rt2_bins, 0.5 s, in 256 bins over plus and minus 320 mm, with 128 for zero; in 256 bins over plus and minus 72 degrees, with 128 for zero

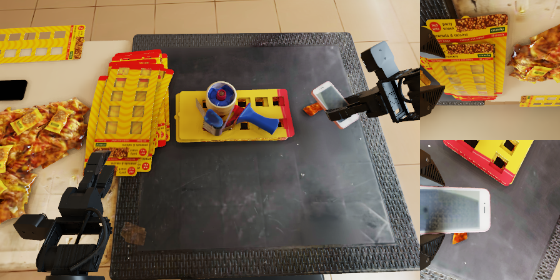R 557 -211 79, 36 22 -91, 51 -86 -1, 69. L 407 415 120, 85 -5 -53, 53 -3 85, 41. Camera 190 172 749, 39 -2 -92, -4 -100 0

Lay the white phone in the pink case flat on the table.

0 128 128 128 128 128 128 112 128 128 128 128 128 128 155
